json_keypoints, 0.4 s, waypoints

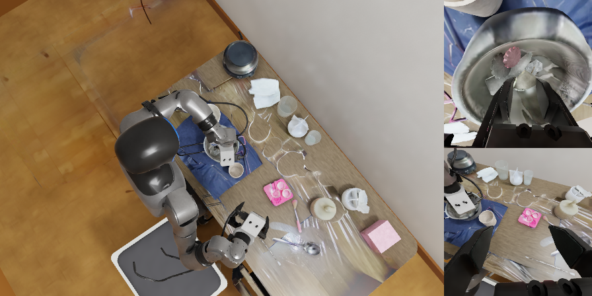R 163 -273 205, 75 32 -58, 37 -93 -3, 82. L 225 -11 35, -11 9 -99, -86 49 14, 32. Camera 81 -214 1182, 12 17 -98, 80 -60 0
{"right": {"points": [73.2, -311.9, 274.6, 143.9, -226.1, 206.6, 182.0, -320.4, 203.3]}, "left": {"points": [238.3, -22.9, 153.4, 202.7, 1.2, 38.4, 247.2, -24.1, 31.0]}}

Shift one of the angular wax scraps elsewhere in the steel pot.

{"right": {"points": [73.2, -311.9, 274.7, 143.9, -226.1, 206.6, 182.1, -320.4, 203.5]}, "left": {"points": [237.8, -23.8, 172.2, 208.1, -1.2, 56.4, 241.8, -22.8, 50.6]}}
